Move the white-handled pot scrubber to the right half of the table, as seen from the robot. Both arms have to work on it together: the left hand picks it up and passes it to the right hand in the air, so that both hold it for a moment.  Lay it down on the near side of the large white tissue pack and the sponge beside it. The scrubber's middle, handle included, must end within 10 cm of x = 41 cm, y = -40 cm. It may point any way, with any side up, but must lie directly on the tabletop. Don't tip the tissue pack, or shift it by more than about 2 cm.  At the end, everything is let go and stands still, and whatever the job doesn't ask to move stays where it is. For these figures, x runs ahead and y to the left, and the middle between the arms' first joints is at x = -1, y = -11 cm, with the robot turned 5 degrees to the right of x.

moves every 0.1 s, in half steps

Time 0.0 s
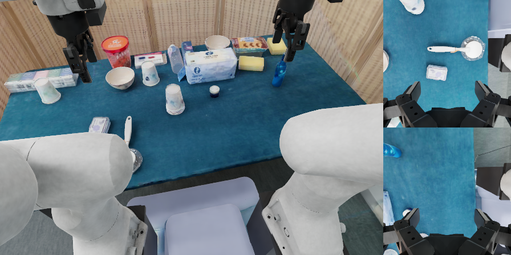C551 R557593388499600497509497400085e570507272 L432596377500600497512497401085e445507263

L502520509497484504470
L507540518493468507470
L509560526490456510471
L508576532487450512486
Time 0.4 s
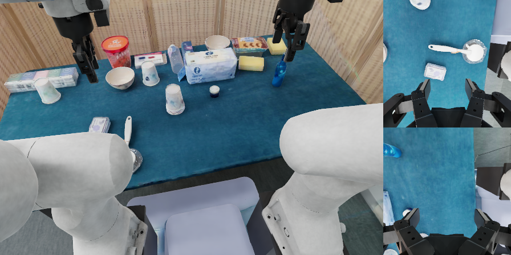C551 R557593388499600497509497400085e570507272 L433599379497600495527496404055e446505266

L507584536486448509500
L505586538484446509500
L506582540484446509500
L508578542486446507500
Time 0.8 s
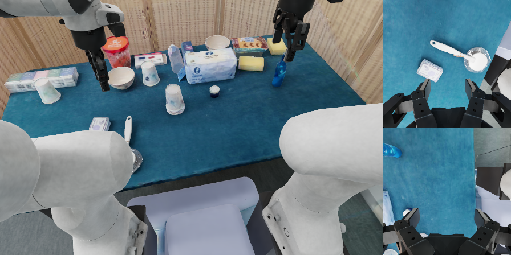C551 R557593388499600497509497400085e570507272 L434610382494599488552493415055e447501279

L509574545486446507500
L508574542486446507500
L508574542486446509500
L508576542486446509500
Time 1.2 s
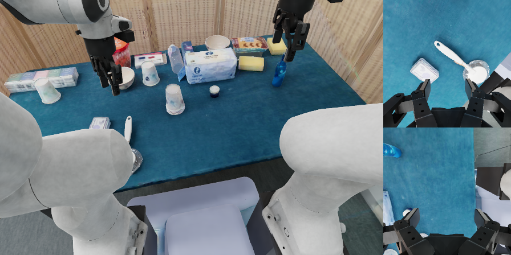C551 R557593388499600497509497400085e570507272 L436619386494598480573491433055e446499294

L508578544486446509500
L506578544486448511500
L504580540486448511500
L503582537486448511500
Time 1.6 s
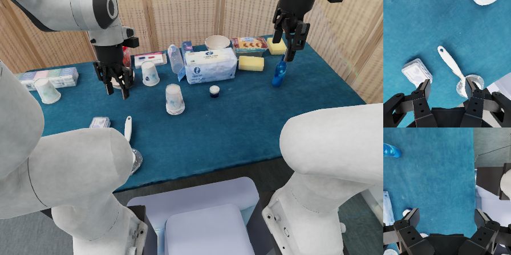C551 R557593388499600497509497400085e570507272 L438629391496596473589491456055e444500309

L502584531486448511500
L501584527487448514500
L500580518487452512500
L500572512489458512500
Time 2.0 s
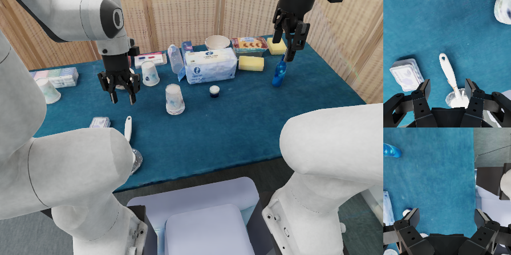C551 R557593388499600497509497400085e570507272 L439639393499594467598494479055e440503321

L496562507490464510500
L493544507495476507500
L491536504495480507500
L489530504497482505500
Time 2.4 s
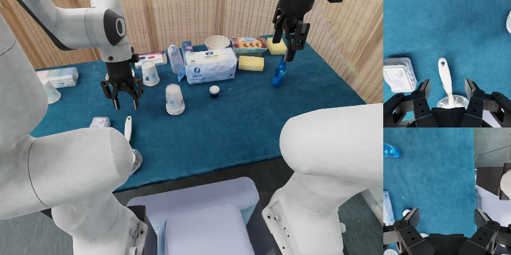C551 R557593388499600497509497400085e570507272 L440645392501593463600496494055e439506328

L490530500497482505500
L492530500497484505500
L494532499497484505500
L494532499497484504500
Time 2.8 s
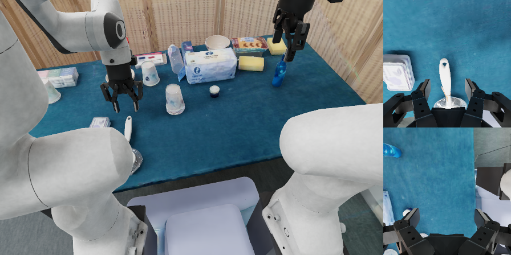C551 R557593388499600497509497400085e570507272 L440648392502592461600499503055e438506330

L494532499497486504500
L494526499498490502500
L496520501498492502500
L498516502
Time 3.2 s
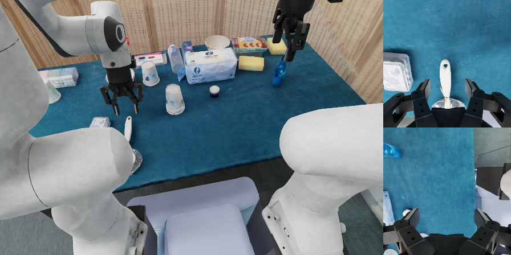C551 R557593388499600497509497400085e570507272 L439650391503592461600500507055e437507332

L497514504
L497512504
L497512504
L497512505
L497512505
L497512504
L497512504
L497512504
L497512504
L497512504
L496528499
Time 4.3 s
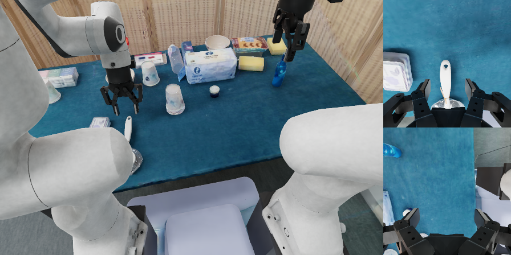C551 R557593388499600497509497400085e570507272 L439651391503592461600500508055e437508332

L497538495
L496542491
L496540487
L496534487
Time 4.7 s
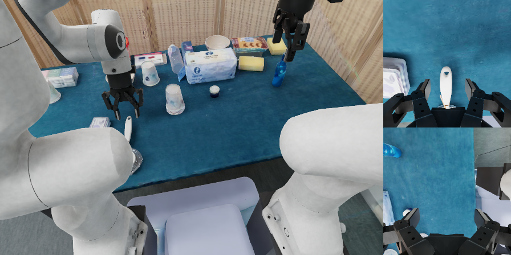C551 R557593388499600497509497400085e570507272 L439656391505592460600499510055e436509336

L496526487
L494522487
L494514487
L494514487
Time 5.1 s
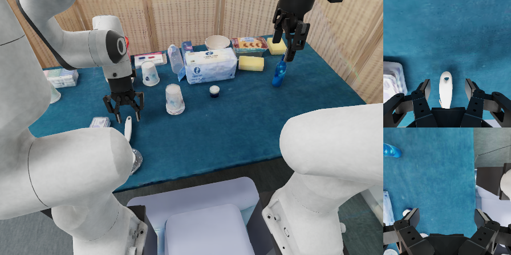C551 R557593388499600497509497400085e570507272 L439659390505591460599499510055e435511338

L495514485
L495512485
L495510485501504504460
L494506487501504504460
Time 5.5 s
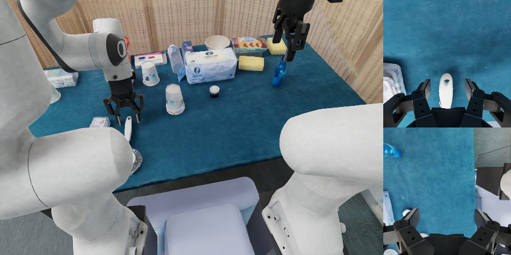C551 R557593388499600497509497400085e570507272 L439661389505592460599499510047e435511339

L496502489501504504460
L496500489501502504461
L496500489501502504475
L496500489501504504481
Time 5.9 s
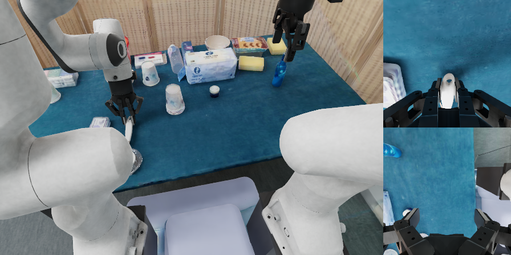C551 R557593388499600497509497400085e570507272 L439661389505592460599499510019e435511339

L496500489501504504481
L496500489501504504482
L496500489
L496500489
L496500489
L498500491
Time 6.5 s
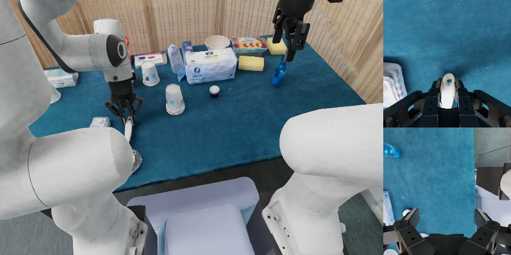C551 R557593388499600497509497400085e570507272 L439661389504592460600500510018e435511339

L497498493
L499498494
L499496496
L499496496
L499496496
L499496496
L499496496
L499496496
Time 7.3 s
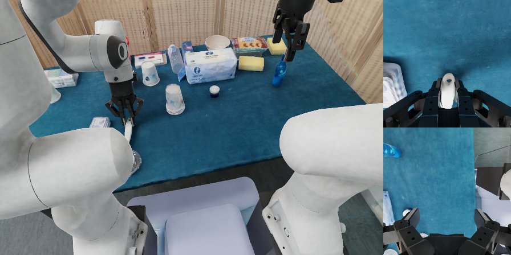C551 R557593388499600497509497400085e570507272 L439662388503592460600500509018e435511339

L499494496
L498494498
L498494498
L498496500
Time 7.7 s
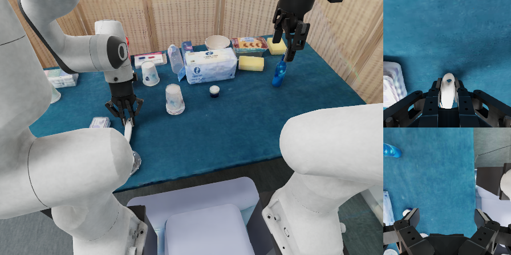C551 R557593388499600497509497400085e570507272 L438662388503592460600501509018e435511339

L498496500
L500496500
R486510499500506502470 L506466501
R470520496501512504470 L514438503
R470522498501512504471 L516436501
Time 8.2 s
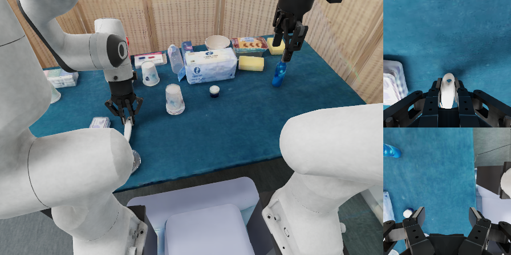C551 R556593388499600497508497400069e570507272 L439661388502592461600501508018e436511338

R454534495503516507487 L527416499500486500490
R444542493503520507500 L537406497500472498490
R446542493503520507500 L540416496501470496490
R438546492502522509500 L558418497503466496490
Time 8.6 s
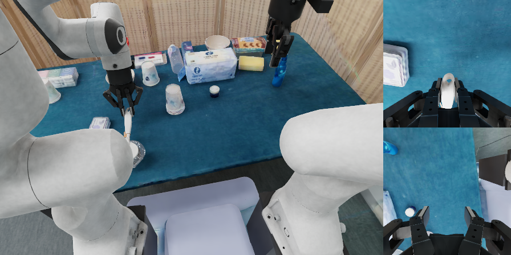C551 R551597388497600498500498400055e569507272 L440650389503593462599503516018e438506330

R433550491502526511500 L574424496503460496490
R440546492502524509500 L574438496501464496490
R436550491500524508500 L586450497501464496490
R432554493500526510500 L596458499501460496490
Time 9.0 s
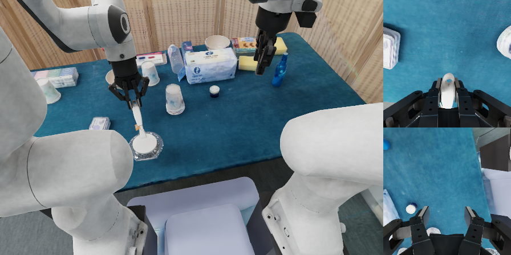C551 R542602387493600501488500401055e569507272 L450641390509594467593504536018e442503321

R440550494500524510500 L588468497501464496490
R436554493500524508500 L594472500501462496490
R434556495500526508500 L599474503503460496490
R440550494500524508500 L589478505505464495490
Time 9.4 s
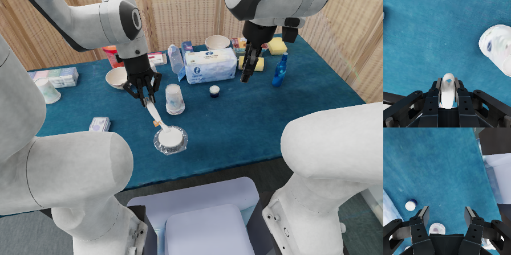C551 R534608386490599504477501403055e568507274 L462639391513594470585505552018e444502318

R436554493500524510500 L595478505505464495490
R432556493500526510500 L599476505505460495490
R440550494498524508500 L587478503505464495490
R438554492498524508500 L591476504505464497490
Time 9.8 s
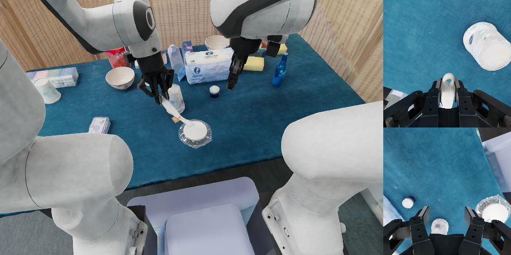C551 R525614386487599507466502406055e567505277 L474637392517596476574503567018e446502316

R438552492498524508500 L589476503503464496490
R442552493500524510500 L587476505503466496490
R456542493498518508500 L567480503503476495490
R465538493499516506500 L559482501501478494490
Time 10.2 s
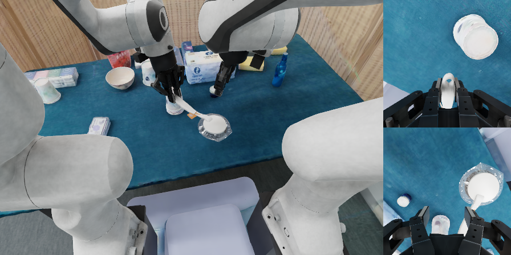C551 R519618385485598509458502409055e566504280 L483636392519596480565503576018e448501315

R468532496499514506500 L553482502501480494490
R468530496499514506500 L551482502501480494490
R469530494499512506500 L549482501501484494490
R473530493497510504500 L547484499502486492490
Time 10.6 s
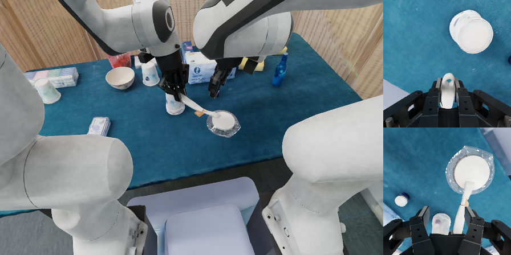C551 R515621385483598510453501412055e565503283 L488635393520597483557502582018e449501314

R475528493497510504500e483494525 L543484500502486492490
R477526493497510504500e481494523 L541484500501488494490
R478526496499510504500 L539484500499488494490
R484524499499510504500 L539484498499488494490
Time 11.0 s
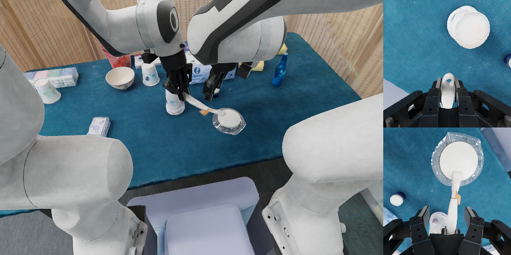C551 R512622384482598511451501413055e564502284 L491635393520597485553502585018e450501314

R492522500500508502500 L533484498499492494490
R496520501498508502500 L529484500500494492490
R498518502498506502500 L525486499500496492490
R500516502498506502500 L523486498500496492490
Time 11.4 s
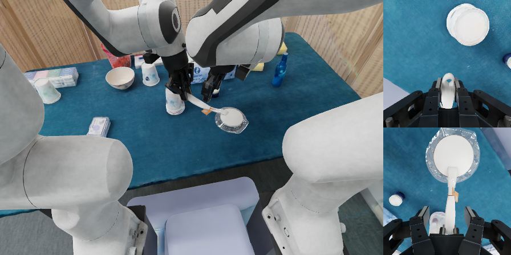C551 R511623384482598511450501414055e564502285 L492635393521597486552502586018e450501314

R500514502498506502500 L521486498499496494490
R500514502498506502500 L521486498499496494490
R500514502 L521486498499498494490
R500514502 L521486498499498494490
R500514502 L521486498499498494490
R500514502 L521486498499498494490
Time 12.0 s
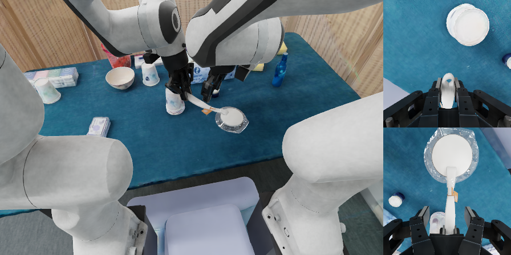C551 R511624384482598511448500414055e563502286 L492634393521597486551502586018e450501314

R500512502 L521486498499498494490
R500506500 L521486498499498494490
L519488498499498494490
L511490498
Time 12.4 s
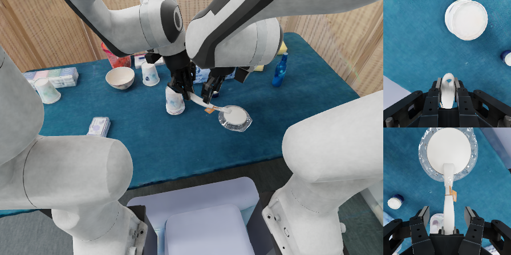C551 R511625384482598510448499415055e563502287 L495634393522596486550501586018e450501313

L504494501
hold
hold
hold
R503516496502500502500
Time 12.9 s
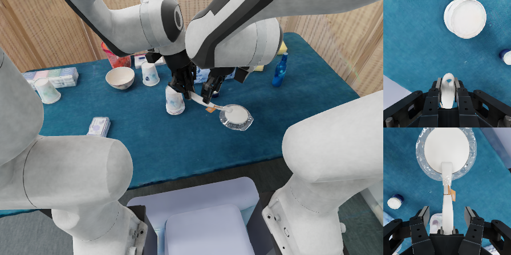C551 R511625384482598510447499415055e563502288 L495633393523596487550500587018e450501313

R507530493
R510534492
R504540491500494502500
R497538493500494502500
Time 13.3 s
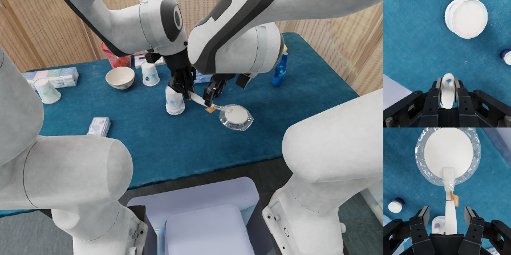C551 R513629384481598512445500416055e562501290 L495633393524596486550500587018e450501313

R491536496500494502500
R489534496500494502500
R489530496498494502500
R489524494498492502500
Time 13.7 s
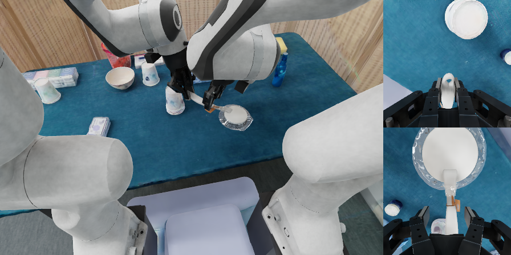C551 R513633384481597512445499416055e561500295 L495633393524596486550500586018e450501313

R489522496500492502500
R488520498500494502500
R488518498500494502500
R488514498500494502460
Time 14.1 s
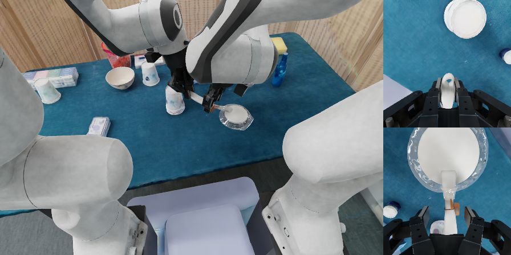C551 R512635384481597512445499416055e560500298 L495633393524596486550500586018e450501313

R490510498500494502460
R490506498500494502460
R490502498500494502461
R490502498500494502477
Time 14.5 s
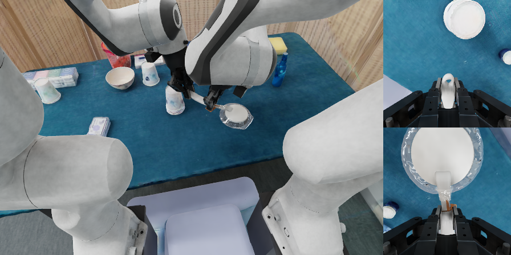C551 R512636384480597512446499416015e560500300 L495632394524596486550500586018e450501313

R494502501500494500484 L501504496
R494502501500494500485 L501504496
R494502501500494500485 L501504496
R494502501 L500504498
R494502501 L500504498
R494502501 L500504498
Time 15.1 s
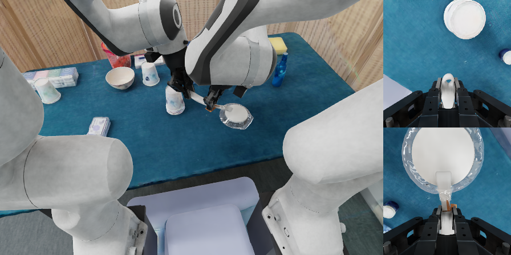C551 R512636384480597512446499416014e560500300 L495632393524596486550500587018e450501313

R494502501 L500504498
R494502501 L501504496
R494502501 L503502496
R496500501 L502502498
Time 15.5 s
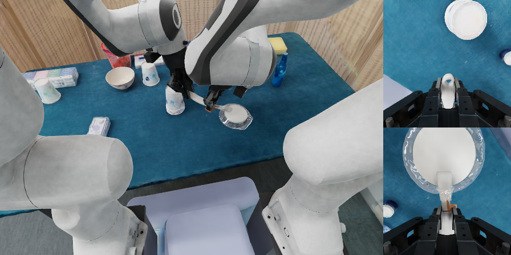C551 R511637384480597511448499415014e560500300 L494633393524596486550500587018e450501313

R496500501 L504502499
L504500499
L506500499
L506500499
L506500499
L506500499
L506500499
L506500499
L506500499
L506500499
L506500499500502500538
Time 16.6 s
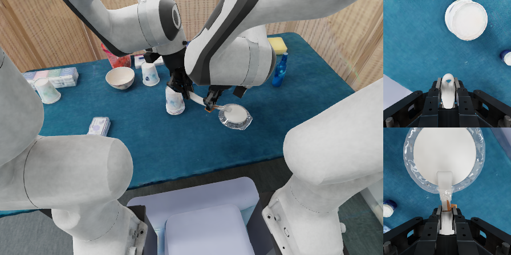C551 R511637384480597511448499414014e560500301 L494633393524596486550500587018e450501313

L506500499500502500538
L506500499500502500538
L504500501500500500528
R511502498 L495500505500498500517
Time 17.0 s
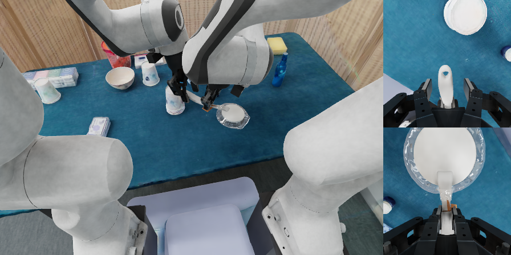C551 R509636384479597511449499414014e560500302 L496633392524596485552500586051e450501313

R513502496 L491500506500496500505
R515500499 L491500506
R515498499 L491500506
R515498499 L491500506
R515498499 L491500506
R515498499 L491500506
R515498499 L491500506
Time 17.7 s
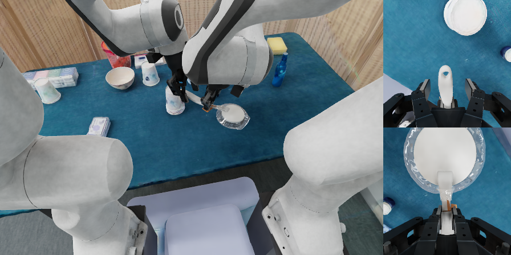C551 R509637384480597511449499414014e559500302 L496633392524596485552500586056e450501313

R513498498 L493500505
R538506514 L490474508
R562510529500500498490 L486446509
R563512531 L486442507
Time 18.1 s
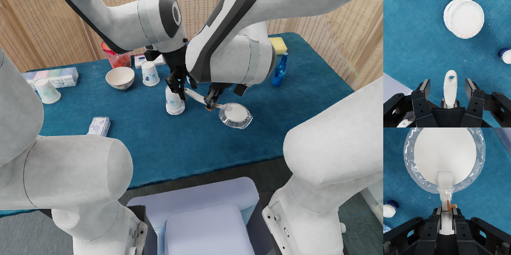C551 R513637386480597511447499415014e560500303 L495630394525596485550501586056e450501312

R574516539499492496490 L471428502
R575522541497486493490 L456422493
R580524547497482493490 L443418489
R560520538497486495490 L449434488
